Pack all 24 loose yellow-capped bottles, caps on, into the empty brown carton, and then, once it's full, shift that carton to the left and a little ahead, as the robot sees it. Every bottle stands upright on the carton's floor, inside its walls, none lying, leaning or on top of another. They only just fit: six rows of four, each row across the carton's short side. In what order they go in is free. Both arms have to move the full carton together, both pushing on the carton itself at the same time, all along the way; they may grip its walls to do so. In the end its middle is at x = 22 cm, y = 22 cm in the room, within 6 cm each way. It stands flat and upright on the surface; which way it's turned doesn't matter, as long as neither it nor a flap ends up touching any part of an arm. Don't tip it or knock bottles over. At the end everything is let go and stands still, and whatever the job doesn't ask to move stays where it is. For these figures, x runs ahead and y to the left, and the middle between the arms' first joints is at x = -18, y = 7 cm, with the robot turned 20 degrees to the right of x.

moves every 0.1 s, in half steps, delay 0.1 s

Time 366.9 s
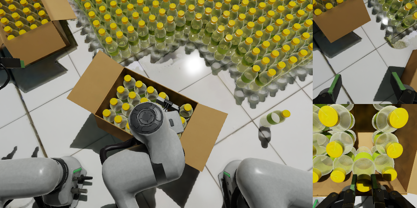C574 R492688269501600500589499454030e543632163 L378643324503590544600496501090e392594176

R502532494
R501526490
R499522490
R499516490
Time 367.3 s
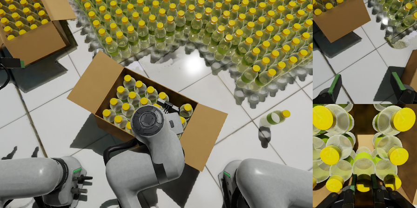C574 R492694269501600501589499454030e544632162 L378643324503590544600496501090e392594176

R499510490
R499504490
R499504490
R499504490
R499504490
R499504490
R499504490
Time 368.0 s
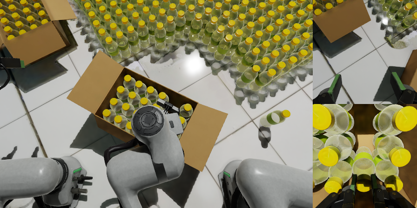C574 R492694269501600501589499454030e544632162 L378643324503590544600496501090e392594176

R501504490
R500504492
R502504492
R502502492498500498515
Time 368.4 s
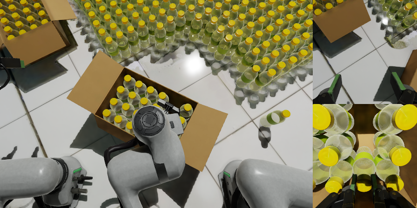C574 R492694269500600501588500452030e545630162 L378643324503590544600496501090e392594176

R503502490498500498515
R503484490498500498515
R502464492498500498509
R508422500
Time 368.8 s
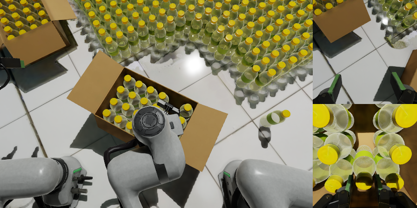C574 R491694269499600501588501452045e546629162 L378643324503590544600496501090e392594176

R512388505
R542392542494500496500e480436535
R570412580494500496500e457426554
R598450617490500495500
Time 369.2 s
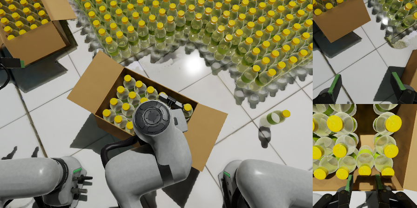C574 R494680272499600504588503452045e546625164 L378643324503590544600496501090e392594176

R611476640490498495500
R618492653492496496500
R620496653494494496500
R618496649494494496500
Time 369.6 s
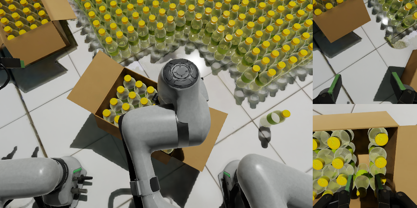C574 R509676293499600502586502450045e536615175 L378643324503590544600496501090e392594176

R614494646494492498500
R608494646494492496500e458412654
R606494650494492496500e471410665
R604496650494492498500
